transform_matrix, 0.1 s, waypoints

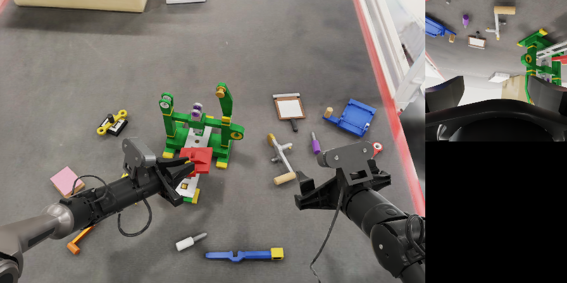R 342 -229 225, 76 17 -62, -30 95 -12, 85. L 400 36 142, 56 -80 -23, 76 60 -23, 15. Camera 22 -23 795, 56 0 -83, 1 -100 0
right matrix: -0.570 -0.304 0.763 0.342 -0.278 0.946 0.169 -0.229 -0.773 -0.115 -0.623 0.225; gripper: 0.085
left matrix: -0.325 0.761 0.561 0.400 0.043 0.605 -0.795 0.036 -0.945 -0.234 -0.230 0.142; gripper: 0.015

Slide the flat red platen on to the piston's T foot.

right matrix: -0.670 -0.222 0.709 0.330 -0.200 0.973 0.116 -0.255 -0.715 -0.064 -0.696 0.218; gripper: 0.086
left matrix: -0.249 0.789 0.563 0.409 0.104 0.599 -0.794 0.042 -0.963 -0.139 -0.231 0.138; gripper: 0.000
